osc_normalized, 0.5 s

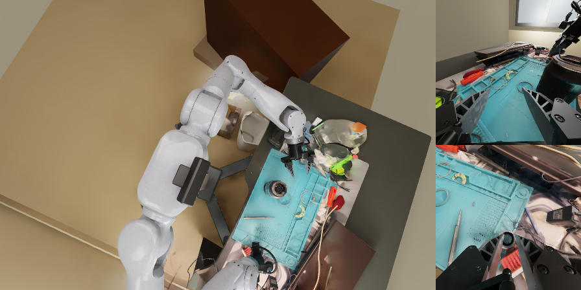R 408 -186 71, 44 16 -88, 36 -93 1, 20. L 437 195 98, 57 -72 -41, -78 -62 0, 60. Camera 120 14 1039, -7 17 -98, 92 39 0

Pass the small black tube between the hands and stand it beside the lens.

[0.001, -0.036, -0.048, 0.000, 0.000, 0.000, 0.51, 0.000, 0.000, 0.000, 0.000, 0.000, 0.000, -0.45]
